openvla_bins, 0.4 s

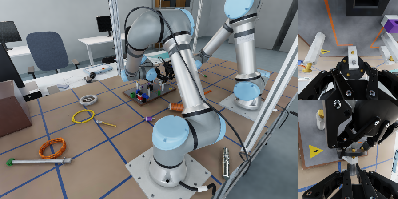R 151 -187 1237, -31 52 80, -56 -77 29, 18. L 115 -166 1219, 55 33 77, -65 -41 64, 70. Camera 579, -1 -84 -54

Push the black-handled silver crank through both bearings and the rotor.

128 128 128 128 128 128 0 128 128 128 128 128 128 246
